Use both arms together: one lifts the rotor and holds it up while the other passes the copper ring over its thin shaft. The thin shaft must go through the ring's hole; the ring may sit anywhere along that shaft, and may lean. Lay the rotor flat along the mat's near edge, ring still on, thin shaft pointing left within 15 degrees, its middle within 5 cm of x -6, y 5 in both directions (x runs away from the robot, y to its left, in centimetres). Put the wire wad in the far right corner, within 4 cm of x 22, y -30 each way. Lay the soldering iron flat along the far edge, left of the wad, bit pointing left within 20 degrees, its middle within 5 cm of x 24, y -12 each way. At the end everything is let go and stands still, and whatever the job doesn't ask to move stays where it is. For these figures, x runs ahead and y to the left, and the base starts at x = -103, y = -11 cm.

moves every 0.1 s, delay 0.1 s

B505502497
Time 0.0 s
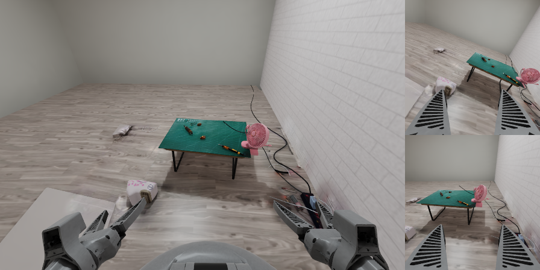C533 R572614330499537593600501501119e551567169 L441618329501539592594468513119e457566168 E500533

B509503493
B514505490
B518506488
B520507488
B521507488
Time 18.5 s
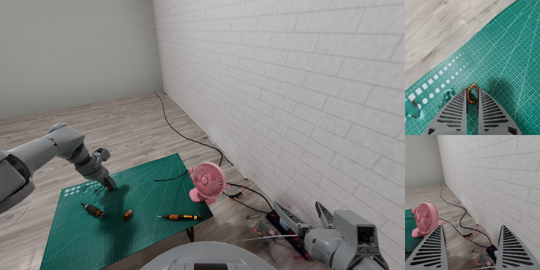C533 R571612328500537593600501500119e548565167 L382671390505597525597501477024e399547300 E500533

hold
hold
L498477494
L497455488
L493467489
L493490493
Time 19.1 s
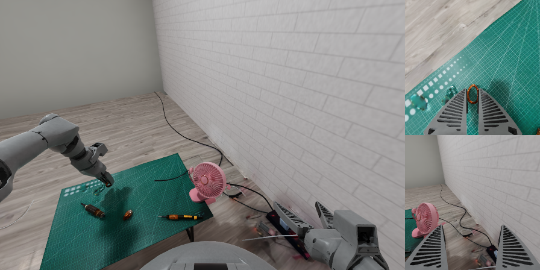C533 R571612328500537593600501500119e548565167 L383662388506596526597500477024e394544295 E500533

L498500498
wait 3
B502501506
B502501512
B502502517
B502502519
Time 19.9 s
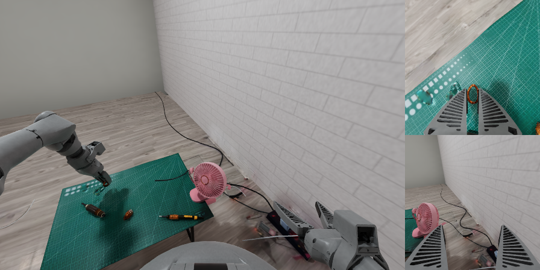C533 R570612328499537593600501500119e548565167 L381659386505597525597501477024e392543293 E500533

B502502520
B502502519
B502503520
B501503520
B501503520
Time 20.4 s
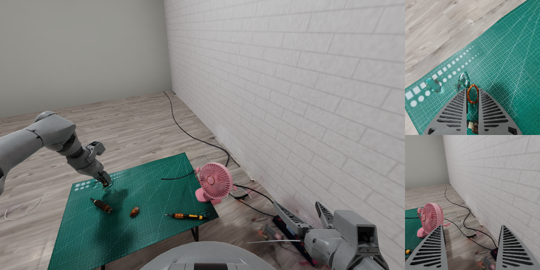C533 R570612328499537593600501500119e548565167 L381659386505597525597501477024e392543293 E500533

B501503520
B501503520
B501504520
B501504520
B501504520
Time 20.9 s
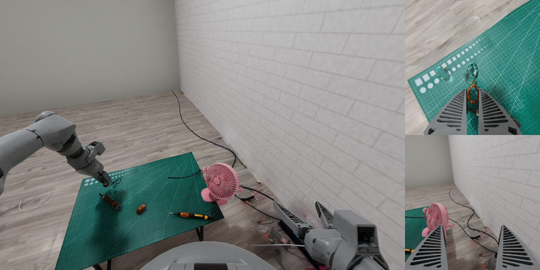C533 R570612328499537593600501500119e548565167 L381659386505597525597501477024e392543293 E500533

B501504520
B501503520
B501503520
B501503520
B501504520
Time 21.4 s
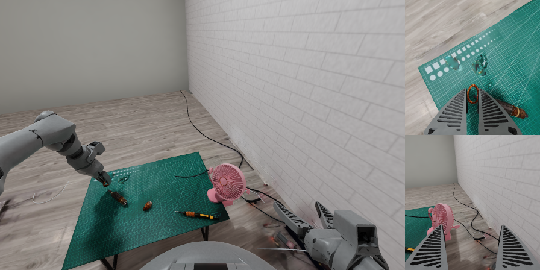C532 R569612332499537593600501500119e547565172 L380659390505597525597501477024e392543297 E500533

B501504520
B501504520
B501504519
B501503519
B501503520
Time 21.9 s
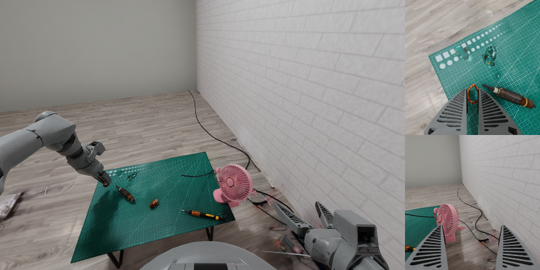C532 R570612332500537593600501500119e547565171 L381659391505597525597501477024e392543298 E500533

B501503520
B501503520
B501504520
B501504520
B502504520
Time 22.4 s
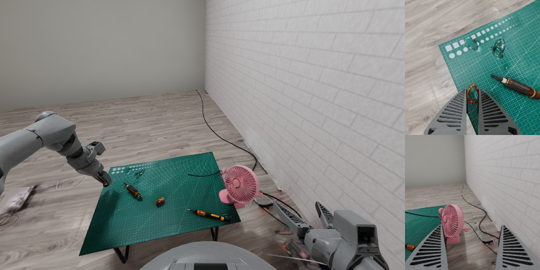C533 R573614330499537593600501501119e552567169 L383661387505597525598501478024e395544294 E500533

B502503520
B502503520
B501503520
B501504520
B501504520
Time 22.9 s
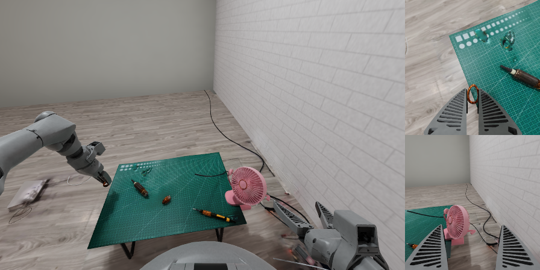C533 R572614330498537593600501501119e552567169 L383661386504597525598501478024e395544293 E500533

B501504520
B501503520
B501503520
B502503520
B502503520
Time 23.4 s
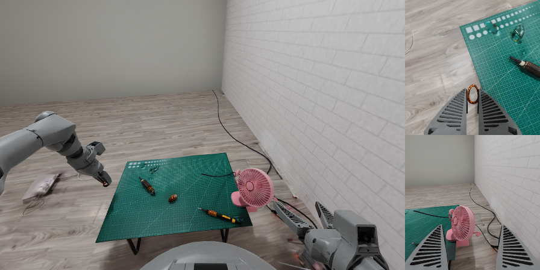C533 R572614330498537593600501501119e552567169 L383661386504597525598501478024e395544293 E500533

B502503520
B501503520
B501504520
B501504520
B501504520
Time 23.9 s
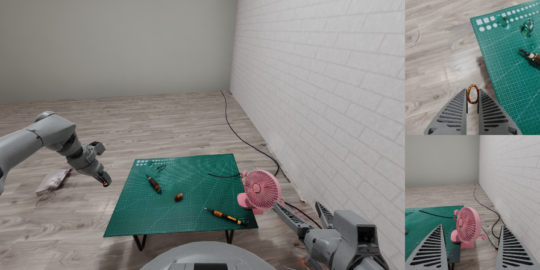C532 R572612329499537593600501500119e550565168 L383659386505597525597501477024e394543293 E500533

B502503520
B502503520
B502503520
B502503520
B502503520
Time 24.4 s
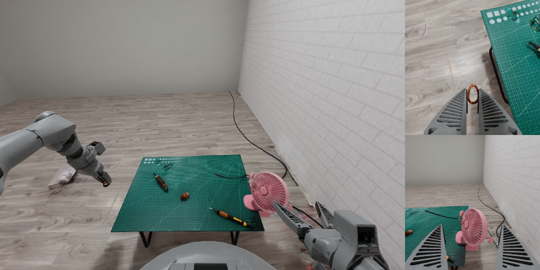C532 R572612329499537593600501500119e550565168 L383659386505597525597501477024e394543293 E500533

B501503520
B501503520
B501503520
B501503520
B502503520
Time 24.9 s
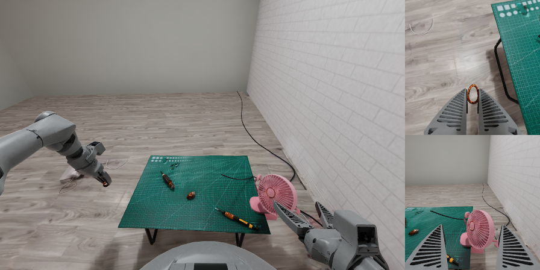C533 R571614329499537593600501501119e550566168 L381661385504597525598501478024e393544292 E500533

B502503520
B502503520
B502503520
B502503519
B501503519
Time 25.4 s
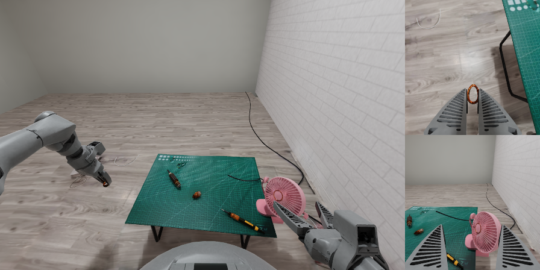C533 R571614329499537593600501501119e550566168 L381661385504597525598501478024e393544292 E500533

B501503520
B501503520
B502503520
B502503520
B502503520
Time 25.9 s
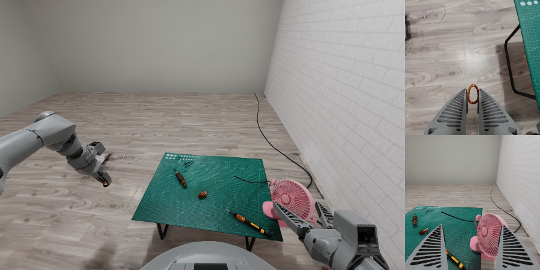C533 R571614329499537593600501501119e550566168 L381661385504597525598501478024e393544292 E500533

B502503520
B501503520
B501503520
B502503520
B502503520
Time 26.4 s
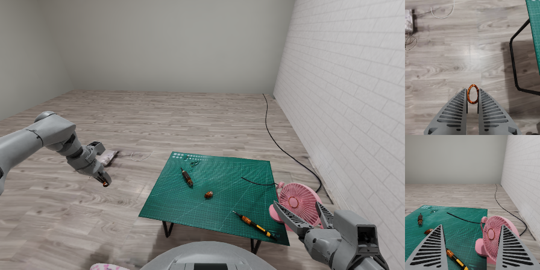C533 R575617329499537593600501501119e554570168 L385664385504597525598501478024e397547292 E500533

B502503520
B502503519
B502503514
B501502508
hold
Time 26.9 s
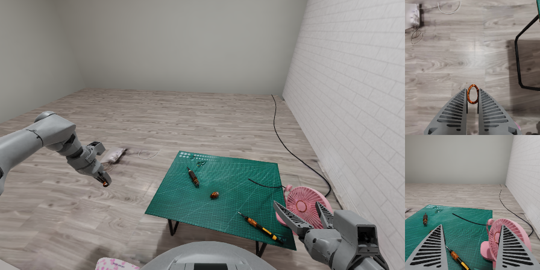C533 R575617328499537593600501501119e553570167 L385664386505597525597501478024e397547293 E500533

hold
hold
hold
R489505510496496499460 L512500497500505498500
R478510519493493499460 L525499494499511495500
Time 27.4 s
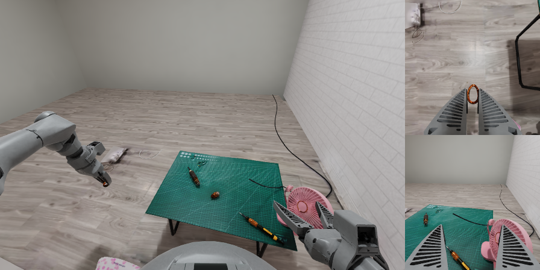C533 R574618329498538592600502501110e554572169 L387664386505597525597501476024e397547293 E500533

R479505521495493498460 L523499494499511496500
R479504523495492498476 L520496498500510496500
R474507525494491499484 L522496497500511496500
R472505528494490499500 L523496497501512496500
R481501519497493500500 L514497499501507497500
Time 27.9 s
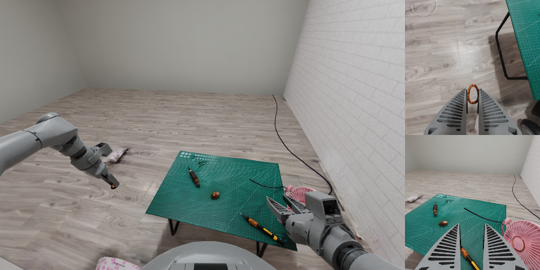C533 R565623337489549587599500512051e563590181 L397663382516596521592493461024e396546292 E500533

R481500519497493500500 L514498498501507497500
R476508521495491500500 L520499496501510496500
R471507527495489500500 L524498495501512495500
R482502518497493500500 L514499496500507497500
R483502518497493500500 L514499497501507497500
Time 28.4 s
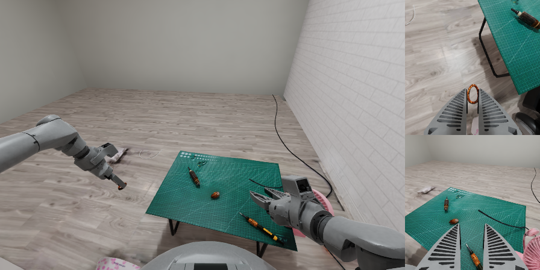C533 R553627347476556579596502527051e572607208 L408662380527594518583487446024e395546290 E500533

R475508521496490500500e525511548 L520498497502509496500
R472509526496488500500e544505556 L524499494502511495500
R489505519497494499500 L515500495501507497500
R495505520498495498500 L514500496501507497500
R484509523497491499500 L520500495501510496500
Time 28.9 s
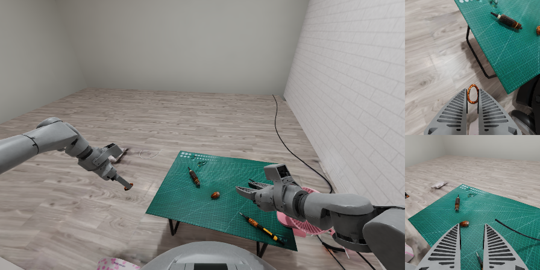C533 R542631356464561571591506541051e585610229 L417661378536592516574483435024e395546289 E500533

R475511525496488501500 L525500494502511495500
R487504518498493500500e521493531 L516500496502507497500
R487503518498497499500e509495530 L516500495502507496500
R481509522497498497500 L522498495502509494500
R477510526497498497500 L526498494503510494500
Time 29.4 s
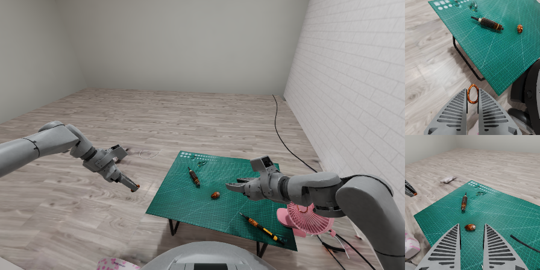C533 R533635363456565562586509551051e592609244 L425660376543589513564481425024e394547289 E500533

R487503519 L517500496502506496500
R487504519498500498500e499494529 L517500495502507496500
R479511520496501496500e495492537 L521498495503509495500
R480509529497502495500 L526498494504510494500
R489501522 L516500496502506496500
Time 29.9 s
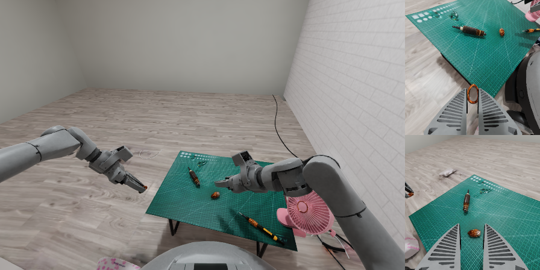C533 R523642371458571557585508552051e589607261 L435659373552585510550479416024e395548289 E500533

R484503518498501498500 L518498496503507495500e502498504
R478512519496501496500e484491532 L523497496504509494500e503499505
R475511525496501496500e479488537 L523493500506509494500
R487502521 L516496500503505496500
R483502519499501499500 L517499496503506495500
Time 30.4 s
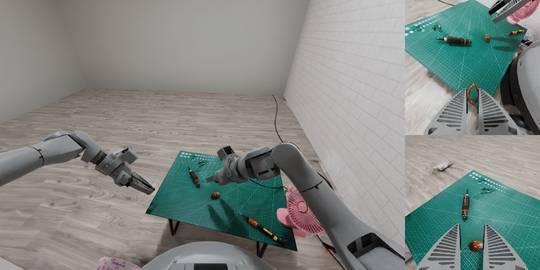C533 R514648382465577554587505549051e580603276 L445658371561579507536480409024e396549290 E500533

R478510521497501497500 L523498495505508493500
R474511526497501497500e483482532 L527497494505509493500
R484503518e499484523 L517498496503506496500
R490502522500502498500 L517498497504506495500
R484511524498502496500 L522498496505507493500
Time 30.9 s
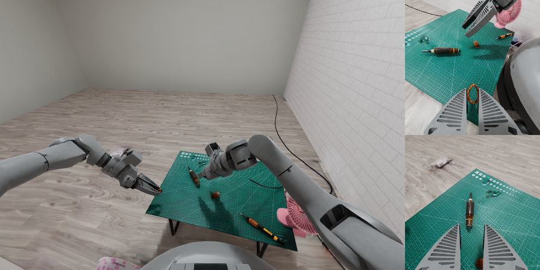C533 R504653390468580550588504548051e573597287 L455657368568573504523484404024e397552291 E500533

R475512526497501497500 L527498494506508492500e507505507
R482503518e491482521 L517498496504505495500e505500507
R485507517499501498500e489481520 L515494501505505496500
R491514521498502496500 L519494501506506494500
R486513519497502496500 L522498496505507494500
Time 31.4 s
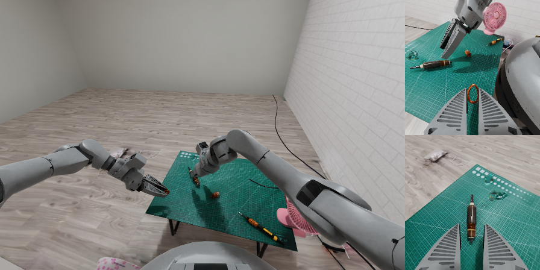C533 R496660397473584547588502547051e565590296 L463657366574567502513489401024e399554293 E500533

R486509515498501497500 L518499496504505495500
R491502509 L517497497504505495500
R497498505 L515498497504504495500
R500498503 L514498498504503496500
R500499502 L511499498503503497500
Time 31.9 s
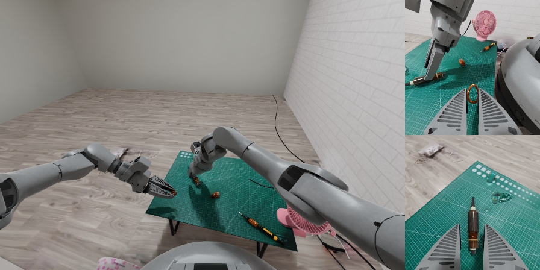C533 R492664402477587544589500545051e556583301 L472656364580560499502496400024e403558295 E500533

L510498499503502497500e506499507
Re506497504 L508498499502502497500e505498507
Re506497504 L505494505503502498500
R505498504 L507495503503502498500
L507497501502501498500
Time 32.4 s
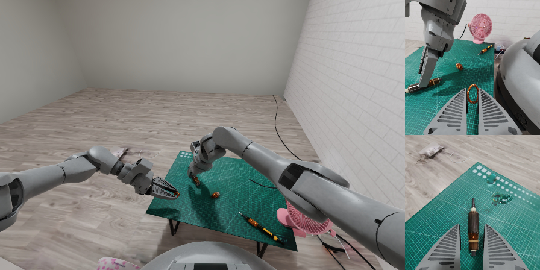C533 R492664403477586545589500546051e557583302 L475656363582557498498499400024e405559297 E500533

R500502499 L506498500502501498500
R500502499 L505499501
R499501498 L503499502
L502498502
L501498502
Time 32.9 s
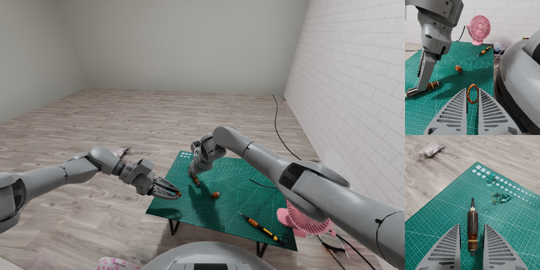C533 R492664403477587545589500545051e557582302 L477656363583556498497500400024e405559297 E500533

L501498502
L502498501
L501499500
hold
hold
